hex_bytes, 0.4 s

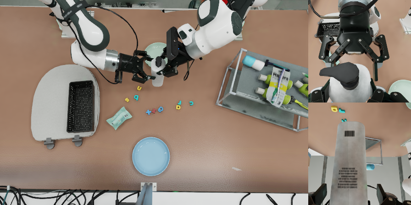R 11 747 419, 93 36 -1, 1 0 100, 89. L 25 714 414, -67 74 1, 1 0 100, 67. Camera 1035, 1 95 33, 100 -1 0

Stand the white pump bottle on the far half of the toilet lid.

7F77FD885800800800002800800800800800800B44
